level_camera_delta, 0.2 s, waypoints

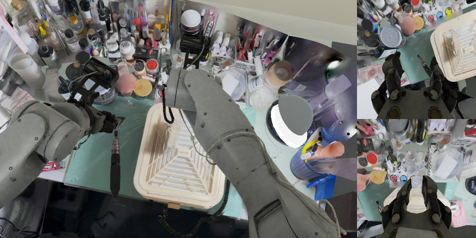R 43 943 383, 5 91 41, 99 1 -15, 26. L -166 878 295, 26 86 43, 86 0 -52, 70. Camera 1027, 0 95 30, 100 0 0

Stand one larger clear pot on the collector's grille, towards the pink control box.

R502493485500500500485 L514504507500499500501
